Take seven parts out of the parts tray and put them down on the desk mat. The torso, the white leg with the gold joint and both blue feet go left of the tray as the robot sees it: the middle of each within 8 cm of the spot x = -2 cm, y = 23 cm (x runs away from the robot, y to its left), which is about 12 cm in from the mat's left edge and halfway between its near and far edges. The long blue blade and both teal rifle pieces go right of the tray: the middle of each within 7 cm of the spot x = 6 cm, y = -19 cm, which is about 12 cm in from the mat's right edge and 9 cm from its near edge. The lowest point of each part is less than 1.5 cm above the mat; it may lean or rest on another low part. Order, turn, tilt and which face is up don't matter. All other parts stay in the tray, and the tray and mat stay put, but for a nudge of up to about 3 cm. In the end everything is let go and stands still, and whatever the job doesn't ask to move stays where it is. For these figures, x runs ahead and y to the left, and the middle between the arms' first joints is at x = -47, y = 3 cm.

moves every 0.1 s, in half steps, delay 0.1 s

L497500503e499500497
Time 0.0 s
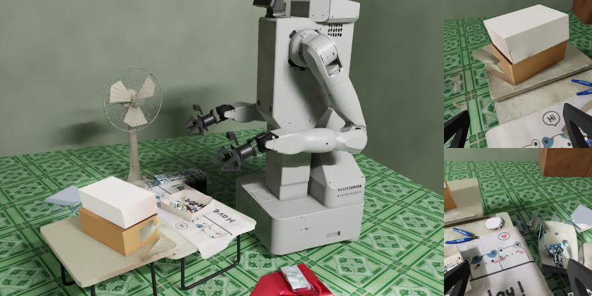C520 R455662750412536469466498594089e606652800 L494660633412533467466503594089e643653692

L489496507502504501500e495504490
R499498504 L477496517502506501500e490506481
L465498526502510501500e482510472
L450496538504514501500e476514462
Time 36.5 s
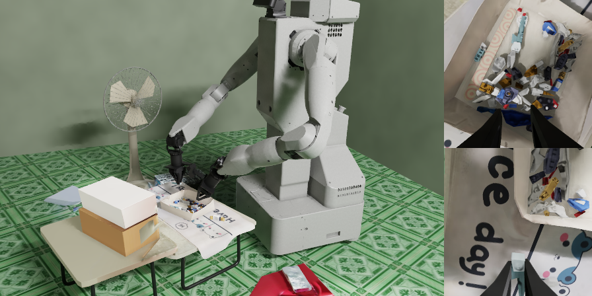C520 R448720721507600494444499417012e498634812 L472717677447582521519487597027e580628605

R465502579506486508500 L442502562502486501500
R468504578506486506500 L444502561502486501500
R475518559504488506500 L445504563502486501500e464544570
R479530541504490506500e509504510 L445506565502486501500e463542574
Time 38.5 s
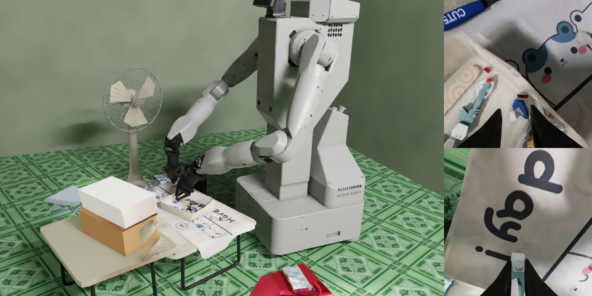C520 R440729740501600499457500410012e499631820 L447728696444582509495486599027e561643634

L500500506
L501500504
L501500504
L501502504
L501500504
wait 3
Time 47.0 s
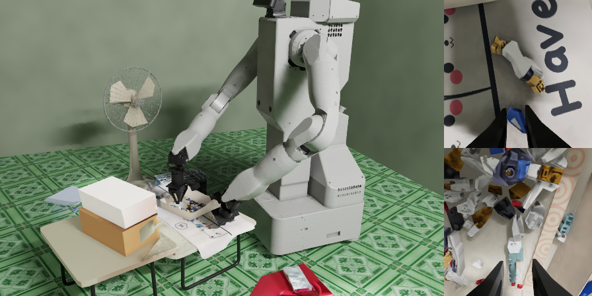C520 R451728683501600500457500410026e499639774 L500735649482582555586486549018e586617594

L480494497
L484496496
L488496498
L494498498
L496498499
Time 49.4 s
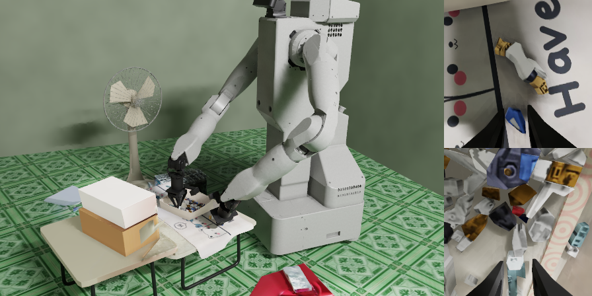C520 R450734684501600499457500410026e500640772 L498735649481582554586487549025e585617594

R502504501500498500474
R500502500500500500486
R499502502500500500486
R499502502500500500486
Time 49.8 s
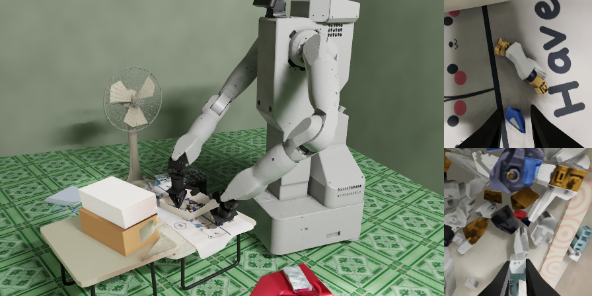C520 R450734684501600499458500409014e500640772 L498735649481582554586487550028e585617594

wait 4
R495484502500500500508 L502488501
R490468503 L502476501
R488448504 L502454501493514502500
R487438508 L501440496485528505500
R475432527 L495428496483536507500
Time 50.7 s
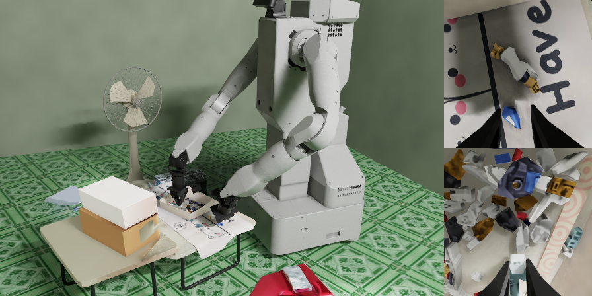C520 R452728683502600500460500409014e499639775 L499729649486585551590490542028e585614592

R473434541 L489426496485534507500e501468479
R474460544501512503500 L486452503487530508510e496488494
R477484541501522503500 L487484512489524507510
R478496549500530500500 L492506529487528502507
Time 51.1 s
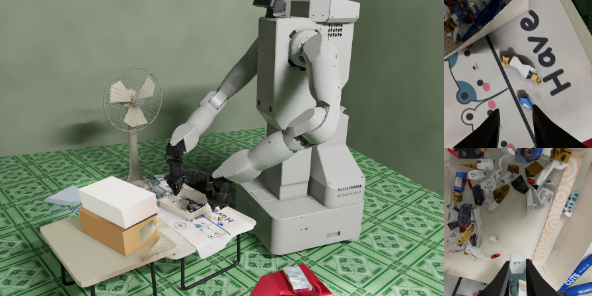C520 R447720690500600499455499411014e496638783 L495718648489588545597499525034e583609589

R482498562501534498500 L476504544487534502500
R479502575501536498500 L450490550485538507500
R470502583503536499500 L436484549486538510500e440522532
R470502583502536501500 L445488546485538507500e445524534
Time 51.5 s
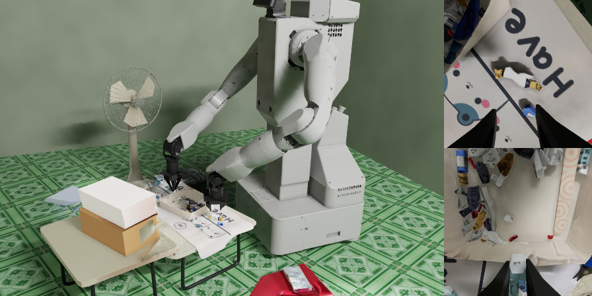C520 R442720702500600499434500425014e498639791 L490719655499594535600502498037e573611593

R473498575500536500500 L458500547485536505500
R476498572501536498500 L474506550484538503500
R475502576501536498500 L464500549485538505500
R475514570500538500500 L452490546485536507500e448520539
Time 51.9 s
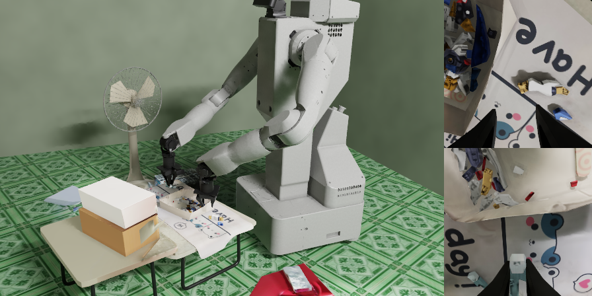C520 R437720714500600499419500442014e500639798 L485720661503597525597503476037e564614599

R478528567500538500500 L444486544484536509500e453524543
R490542545503530499500 L455496548485536507500
R500550530501524496500 L474508550484538503500
R503536510501514498500 L466508547484538503500
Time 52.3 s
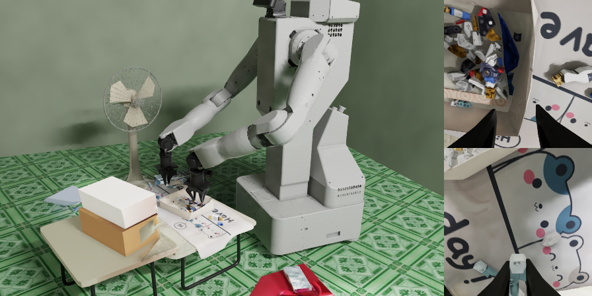C520 R432727727500600500407500463014e503640802 L475719669503599511586503449037e553617607

R504520495498506499500 L455500543485536505500e458524551
R503506491 L461494531492522506500e482528538
R501498492 L484510526494516504500
R499496497 L509534516490520499500
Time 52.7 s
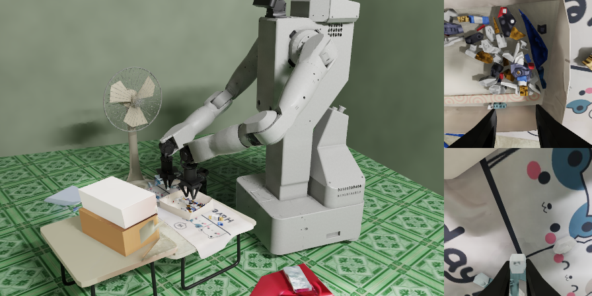C520 R433730726500600500406500466014e504642801 L465717674499600504576503435037e546619614

R496496499 L513538507492514499500
R496496499 L505522510e515530518
R498496499 L506514508e522532514
R501496498 L515520505
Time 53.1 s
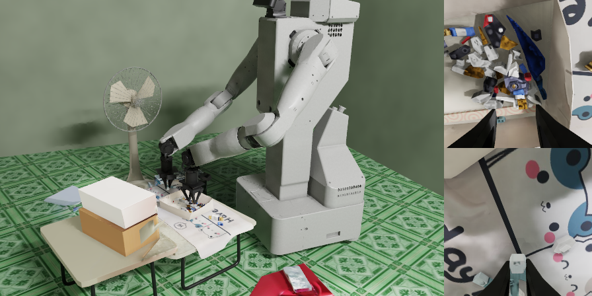C520 R433730726500600500406500466014e504642801 L466722675499600500571501430037e546622616

L527528503
L518524502
L510516501
L504510506e512516508
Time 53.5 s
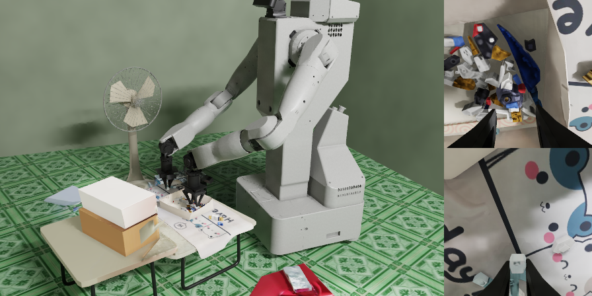C520 R433730726500600500406500466014e504642801 L470727674500600499571499430037e549625618

L504504506e510514508
L507506509
L510508508
L508504507
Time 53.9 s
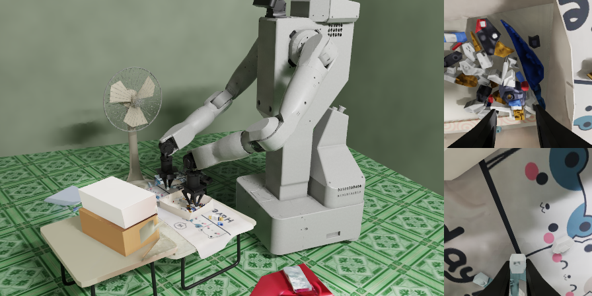C520 R433730726500600499406500466014e504642801 L469726674499600500572501430037e550626618

L507502505
L503502503
L503502503
hold
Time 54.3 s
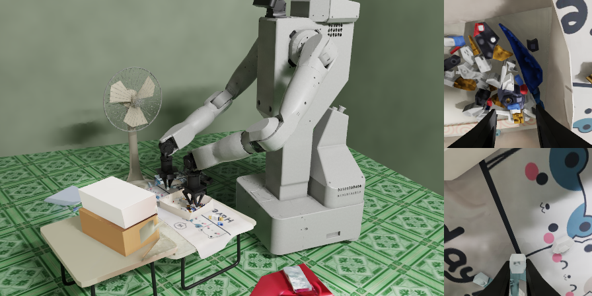C520 R433729726500600499406500466014e504642801 L469727675500600500571500430037e550627619

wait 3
R500506500 L494510504
R500510500 L491520507
R500510500 L490524509
R501514498 L495518507
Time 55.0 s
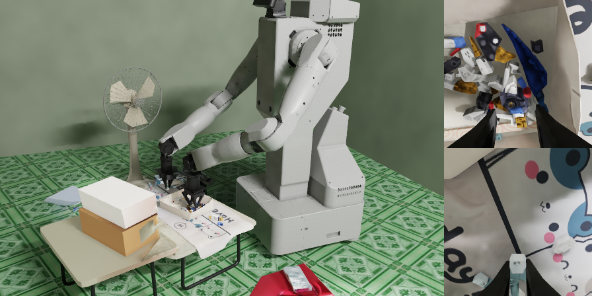C520 R433730727500600500406500466014e504642801 L468729676500600500571500430037e549627620

R499516496 L497512501
R501520496 L497510497
R503518497 L499510496
R503512499 L501508498
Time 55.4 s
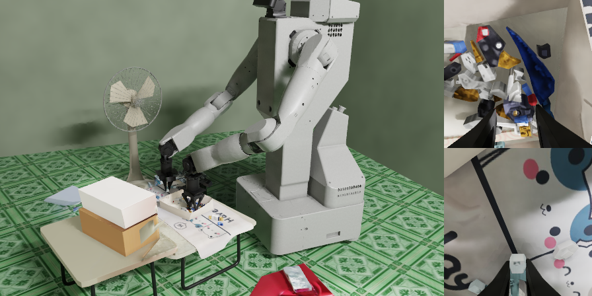C520 R433733726500600500406500466014e505642799 L468731676500600500571500430037e548628622

R503512499 L500508500
R503514499 L498510499
R503512499 L498508499e506510508
R503508497 L498506499e506508506
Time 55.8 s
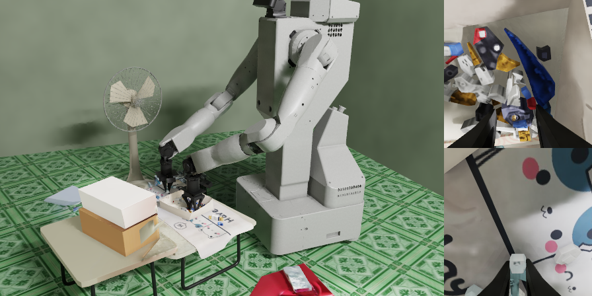C520 R432734726500600500406500466014e505642798 L468732676500600500571500430038e548629622

R503504497 L504508499
R503504499 L503504497
R503504499 L503504497
R503504499 L503504497
L503504499
L503504499
L503504499
L503504499
L503502499
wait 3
R502500501500500500514 L503502499500500500462
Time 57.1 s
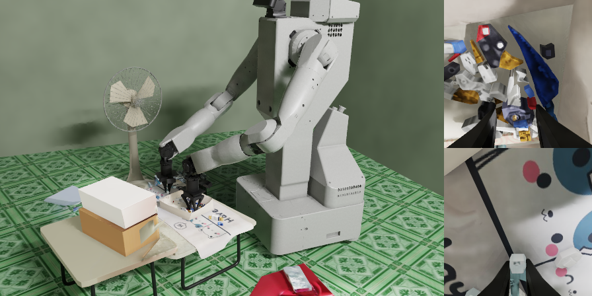C520 R433735726500600499406500466014e505643798 L468732676500600500571500430038e549630623

R502500501500500500510 L503502499500500500462
R500500500500500500505 L499502502502500501473
L501502503502500501473
R496496499 L499502502500500500473
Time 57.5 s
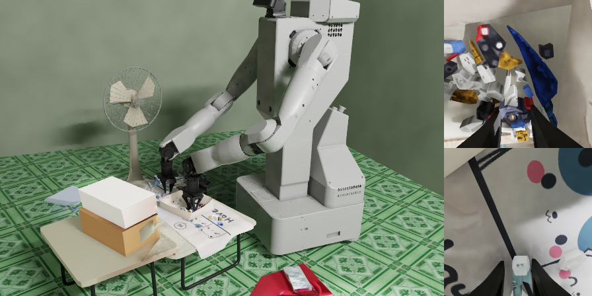C520 R433735726500600500406500466024e505643798 L468732676500600500571500430028e549630623

R498498499
R498486499 L496484499
R497474501 L494468494
R497446501 L492448493
R495428507 L489432496
R489420513 L480422495
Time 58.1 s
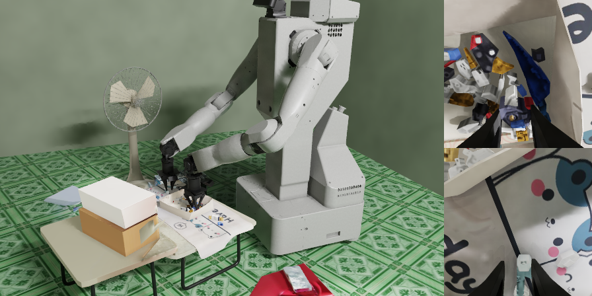C520 R435729724501600499406501465024e505642800 L470729676502600499570498429028e550628621

R485420512 L478422496
R488450509 L482448496
R491480507 L486472497
R494498506 L490484499
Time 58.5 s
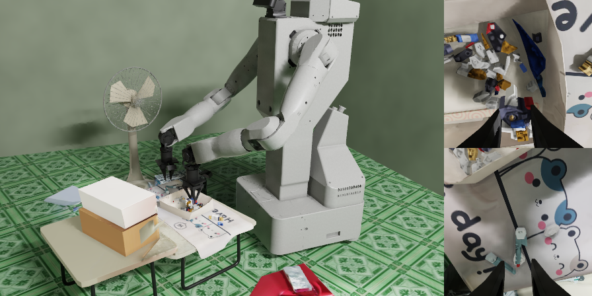C520 R434717724501600498406500465024e502639806 L468719676501600499571499429028e550625617

R500502506 L492486499
R498500506 L494490500
R498500506 L496494501
L496494501
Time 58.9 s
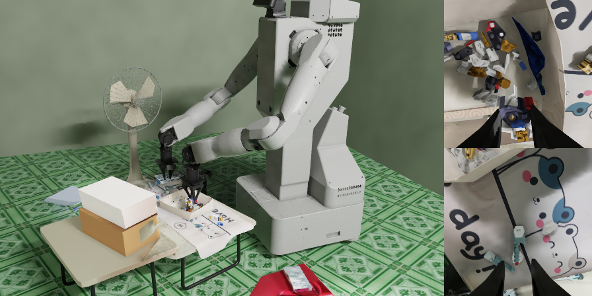C520 R433717725500600499406500466024e502639806 L468719675501600499571499429028e550625617

L496494501
L496498499
hold
hold
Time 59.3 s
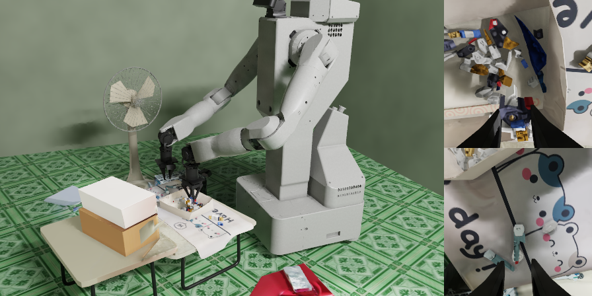C520 R433717725500600499406500466024e502639806 L467718676500600499571499429028e550625616

hold
R511500487497504497500 L509500486500494500508
R524500475495508496500 L518500473500488500500
R543500456491512495500 L533500450500484500500
R559500441489510496500 L544506435501484498500
R567500432487510495500 L550508433501486498500
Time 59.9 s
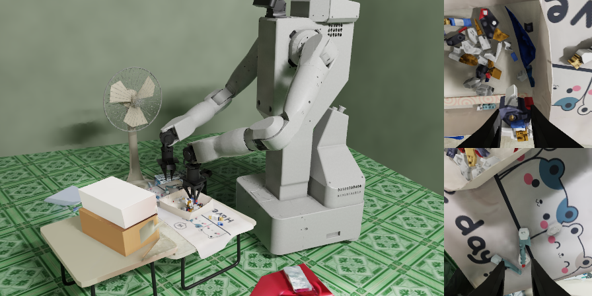C520 R437717723501600497404500473024e504640806 L470717670500600500576500435028e554624613

R568502435487510493500 L548508432500484500500
R563500437489510494500 L546504436500484500500
R558498440489510494500 L545502440500486500500
R561496437487510493500e550536467 L546506438500486500500
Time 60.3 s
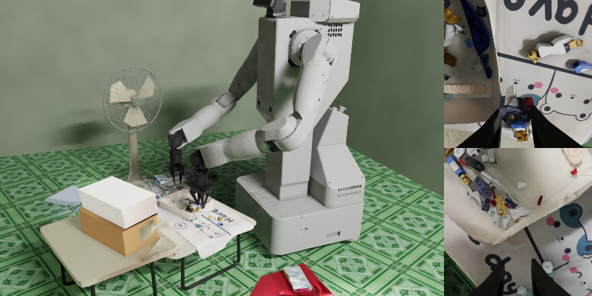C520 R450717711504599489402502481024e512646802 L480717655500600499583500444028e565621604

R561498437487512495500e558538463 L546512438500484500500
R570504436489510494500 L546514438501484498500
R577506434490508492500 L536528453501488498500
R565498436489510494500 L523540470500490500500
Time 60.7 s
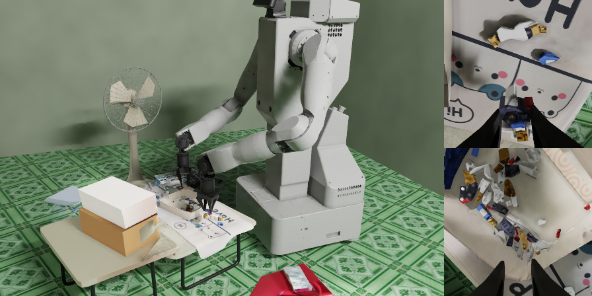C520 R459717702505598483401503488024e520651797 L486719645500600500588499452028e572619599

R556494437489512496500e567532456 L517546483500490500500
R560496439487512493500e575534450 L512536496
R570504434487512493500 L505526504
R576506436488508492500 L499518508
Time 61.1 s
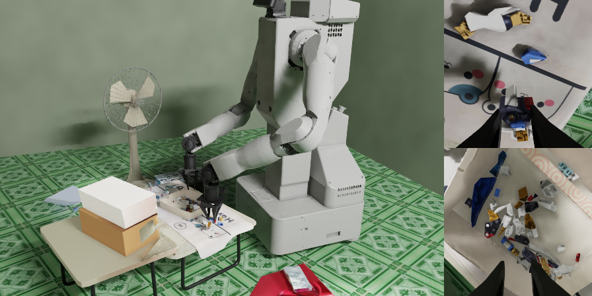C520 R468716692505597476400504497024e530656791 L490726640501600499590499457028e575620599

R545502457493506495500 L497512508
R525508471492506497500e555516458 L500508506
R513514475492508499500e562516452 L501506504
R523524476492506497500 L501504504
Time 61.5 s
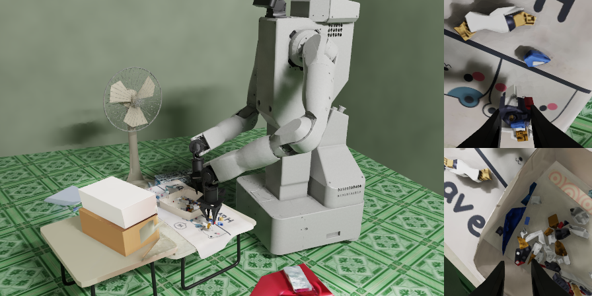C520 R474718685505596471400506503024e540659785 L489727641500600499590499457028e575621600

R544522471494498492500 L500504506
R520516486e536506470 L500504506
R497512497e532504469 L500504506
R496514499
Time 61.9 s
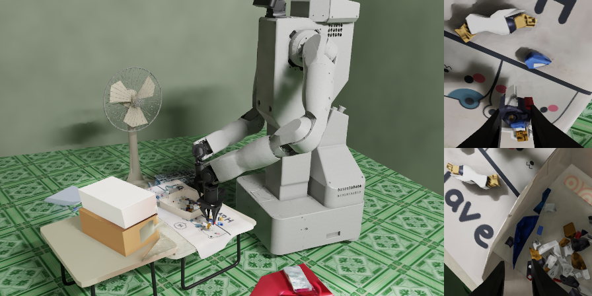C520 R478722683506595469400508504024e548661779 L489728641500600500590499457028e575621600

R519516490
R515514493
R505514498e528502474
R503512497e530502470
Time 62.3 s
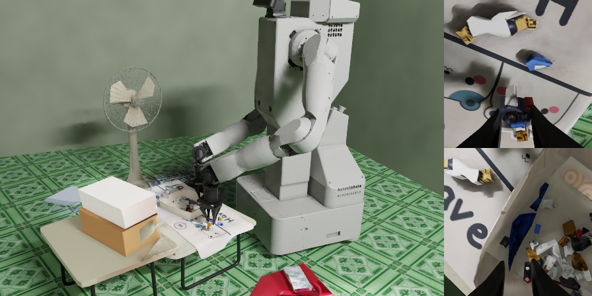C520 R478725684506595469400508503024e551661777 L489728642500600500590500457028e575621600

R510506491
R516500485
R505498491
R500498494
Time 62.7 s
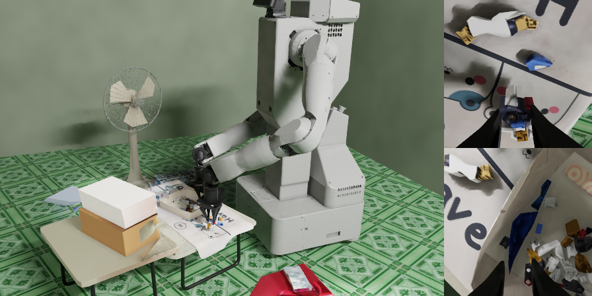C520 R479727684507595469400508503024e554661774 L489728642500600500590500457028e575621600

R500498494
R500498494
R500498494
R501498496
hold
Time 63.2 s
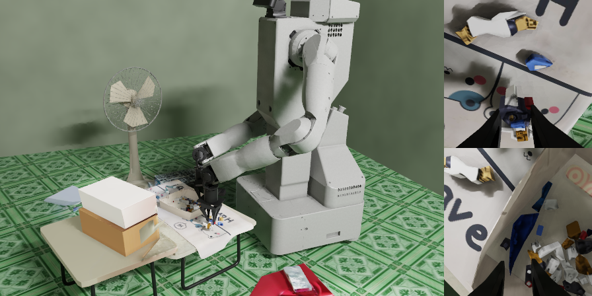C520 R479727683507595469400508503024e554661774 L489728642500600500590500457028e575621600

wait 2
R504510495499506497500 L501504498
R506520494500512494500 L501508498
R512524491500512494500 L500510500
R515520495499506496500 L500512500
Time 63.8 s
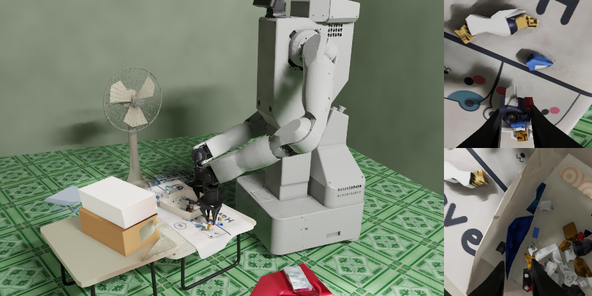C520 R479728682507594468401510508024e555661772 L489729641500600500590500457028e575622600

R511512498e519500481 L501514503
R504510501e514498484 L501516503
R502508501 L502518501
R505506498 L500512500
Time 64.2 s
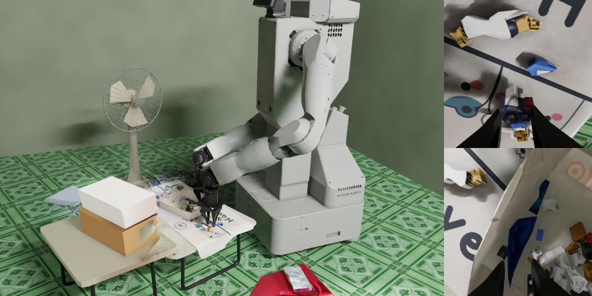C520 R480731682507594467401511510024e558661769 L489732642500600500590500457028e574623601

R504508499 L500508500
R504510499 L500508500
R503506499 L500506500
R502504501 L502504501
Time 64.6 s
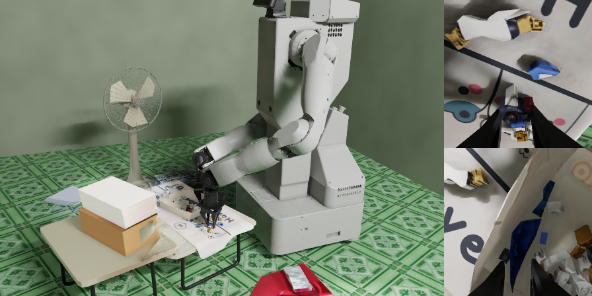C520 R480732682508594467401511509024e558661768 L489733642500600500590500457028e574623602

L502504501
L502504501
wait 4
R502500501500500500495 L503502499500500500514
R504500499500500500495 L502502501500500500511
R504504499500500500495 L503502499500500500507
